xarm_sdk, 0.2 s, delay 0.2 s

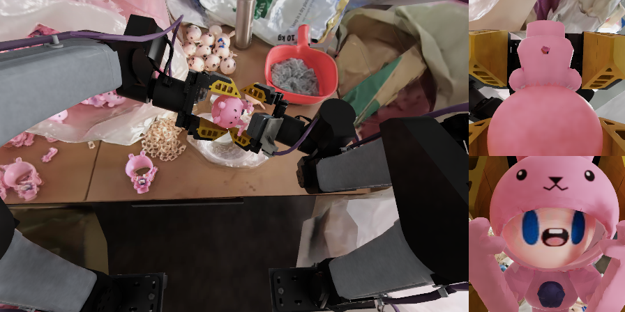R 340 -52 164, 45 89 0, 58 -30 76, 76. L 310 -27 201, -16 -94 -29, 60 -33 73, 62. Camera 56 -17 547, 43 -5 -90, -4 -100 4
right.set_servo_cartesian([340.1, -52.0, 164.1, 89.8, -40.6, 153.2])
right.set_gripper_position(692)
left.set_servo_cartesian([310.2, -27.3, 201.3, 111.7, 37.8, 4.4])
left.set_gripper_position(567)

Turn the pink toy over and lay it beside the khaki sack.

right.set_servo_cartesian([345.5, -55.3, 159.0, 90.9, -42.5, 150.5])
right.set_gripper_position(689)
left.set_servo_cartesian([310.4, -27.2, 201.4, 111.7, 37.8, 4.4])
left.set_gripper_position(508)
